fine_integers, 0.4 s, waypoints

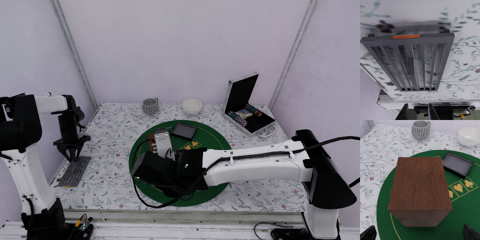R 191 66 186, 83 25 -50, 29 -96 0, 94. L 262 465 64, -43 2 -90, -5 -100 1, 21. Camera -167 -1 655, 76 2 -65, 2 -100 0
19084,6575,18591,-25792,-3817,-14839,9449,26160,46530,6384,-30602,839,6905,2136

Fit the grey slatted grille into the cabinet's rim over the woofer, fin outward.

19079,6544,18809,-25752,-3779,-14838,9456,26383,47170,5740,-30546,-57,7317,2069
